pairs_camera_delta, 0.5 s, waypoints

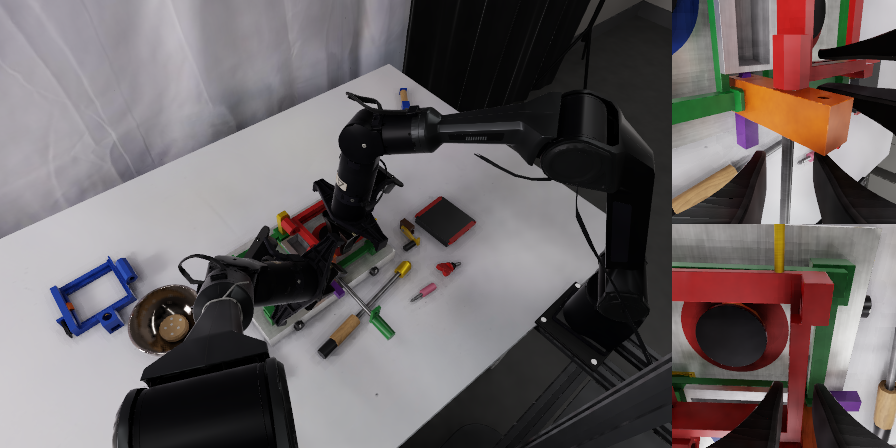R 11 30 749, -14 69 71, 63 62 -47, 19. L -7 87 691, 54 7 84, 55 -79 -29, 29. Camera 697, 0 -61 -79

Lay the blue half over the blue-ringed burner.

R: position x=+39 y=-39 z=-41 rotation rx=+5.3 ry=-9.5 rz=-3.3 grip=-1 | L: position x=-55 y=-25 z=-19 rotation rx=-1.0 ry=-4.2 rz=+5.1 grip=+17
